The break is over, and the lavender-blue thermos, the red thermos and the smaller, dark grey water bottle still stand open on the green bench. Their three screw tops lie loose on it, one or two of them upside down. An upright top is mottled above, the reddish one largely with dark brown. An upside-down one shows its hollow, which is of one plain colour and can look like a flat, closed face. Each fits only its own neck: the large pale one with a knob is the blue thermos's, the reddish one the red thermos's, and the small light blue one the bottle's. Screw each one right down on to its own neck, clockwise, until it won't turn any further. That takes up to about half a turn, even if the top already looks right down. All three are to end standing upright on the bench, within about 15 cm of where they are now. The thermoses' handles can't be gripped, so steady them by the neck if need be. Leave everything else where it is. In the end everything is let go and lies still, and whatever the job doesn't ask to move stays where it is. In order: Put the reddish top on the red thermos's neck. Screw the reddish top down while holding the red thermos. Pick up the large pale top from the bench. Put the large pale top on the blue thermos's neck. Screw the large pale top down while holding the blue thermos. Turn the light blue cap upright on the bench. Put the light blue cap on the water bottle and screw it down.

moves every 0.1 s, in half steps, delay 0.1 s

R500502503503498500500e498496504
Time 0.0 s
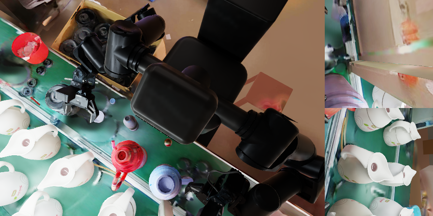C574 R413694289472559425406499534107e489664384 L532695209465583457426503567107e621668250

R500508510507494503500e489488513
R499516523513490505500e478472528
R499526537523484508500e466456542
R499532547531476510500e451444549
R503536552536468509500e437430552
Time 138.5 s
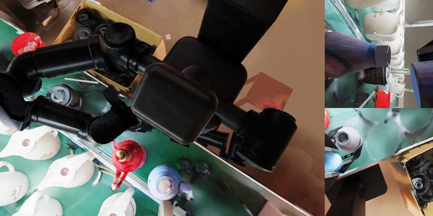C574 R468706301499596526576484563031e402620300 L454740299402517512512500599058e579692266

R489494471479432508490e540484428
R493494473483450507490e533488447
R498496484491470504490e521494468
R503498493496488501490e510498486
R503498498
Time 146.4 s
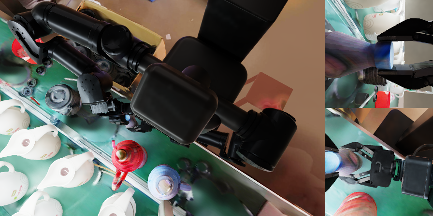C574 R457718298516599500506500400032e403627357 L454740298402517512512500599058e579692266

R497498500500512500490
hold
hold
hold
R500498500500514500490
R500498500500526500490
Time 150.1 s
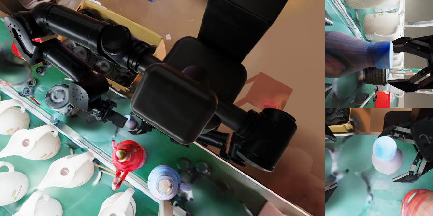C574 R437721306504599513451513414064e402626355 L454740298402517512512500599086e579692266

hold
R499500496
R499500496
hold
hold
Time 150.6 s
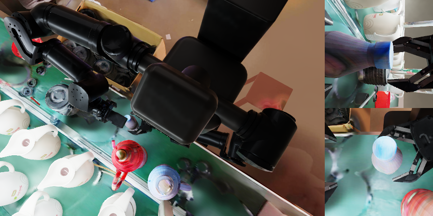C574 R437721306504599513450513414064e402626355 L454740298402517512512500599086e580692266

hold
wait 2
L529496496e529494492
L588486489e579480476
L605486492502502499500e594474473
L561492503e552484487
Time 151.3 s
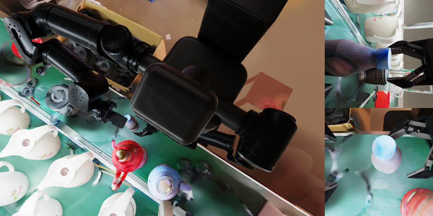C574 R437721306504599513451513414064e402626355 L464739296402517512512501599086e586690263

L514492510
L500496507
L502500506
L502500506
L502500506
L502500506
L502500506
L501500504
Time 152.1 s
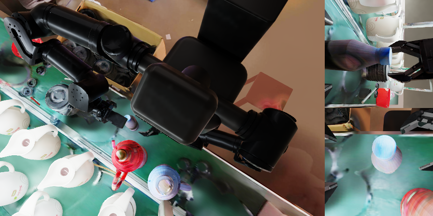C574 R437721306504599513451513414064e402626355 L469738296402517513513500599086e592688262

hold
hold
hold
hold
hold
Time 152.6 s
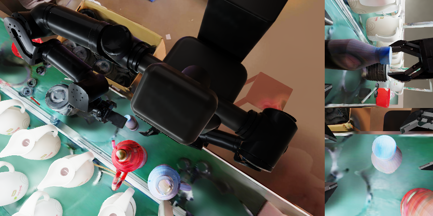C574 R437721306504599513451513414064e402626355 L469738296402517513513500599086e592688262

hold
hold
hold
hold
hold
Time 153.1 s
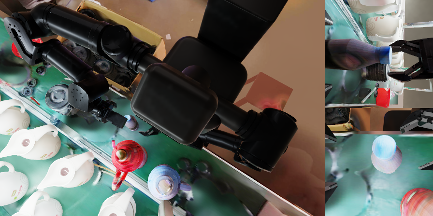C574 R437721306504599513451513414064e402626355 L469738297402517513513500599086e592688262

hold
hold
hold
hold
hold
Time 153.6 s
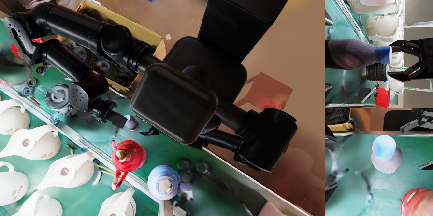C574 R437721306504599513451513414064e402626355 L469738297402517513513500599086e592688262

done
